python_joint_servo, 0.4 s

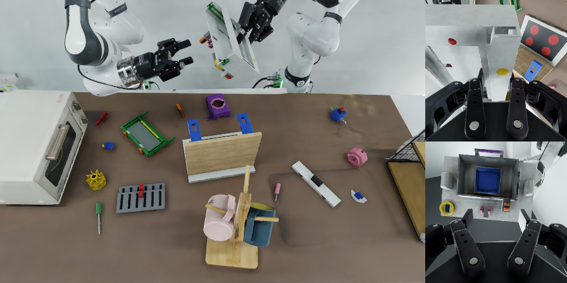R joints -1 -19 10 -151 111 78 56, 359 -83 401, -6 93 36, -99 -12 13, 66. L joints -64 -48 10 -146 11 148 97, 336 76 415, 49 -56 -67, -26 64 -73, 37. Camera 1031 -35 884, -58 3 -81, 1 100 2
right.servo_j([-0.019, -0.327, 0.171, -2.637, 1.945, 1.363, 0.981])
right.gripper.move(0.066)
left.servo_j([-1.110, -0.839, 0.172, -2.550, 0.188, 2.590, 1.697])
left.gripper.move(0.037)

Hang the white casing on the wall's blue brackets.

right.servo_j([0.018, -0.383, 0.201, -2.659, 2.038, 1.435, 1.023])
right.gripper.move(0.067)
left.servo_j([-1.206, -0.828, 0.247, -2.548, 0.159, 2.697, 1.773])
left.gripper.move(0.000)
